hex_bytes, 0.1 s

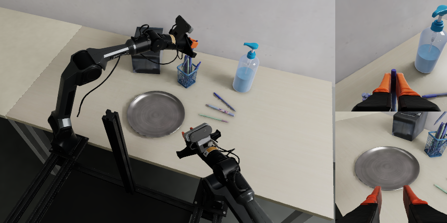R 75 834 528, -43 37 82, 87 -7 49, 30. L 110 750 912, 73 46 50, 53 7 -85, 7. Camera 1019, 0 80 60, 100 0 0

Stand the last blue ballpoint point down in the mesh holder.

800800800800800800B257FD77B8178278E177DFFF
